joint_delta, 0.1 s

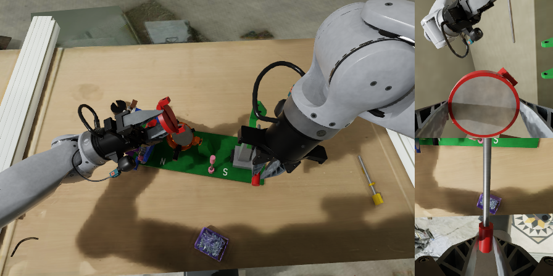R joints 66 -43 -42 -119 -126 30 -77, 243 -85 329, -19 28 -94, -19 -95 -24, 14. L joints 15 -18 14 -104 41 -33 61, 376 83 328, 15 -91 40, 19 -36 -91, 65. Camera 101 15 757, 46 -2 -89, -5 -100 0

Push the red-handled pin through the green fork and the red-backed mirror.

R391545568470427460510486 L500500500500500500500459
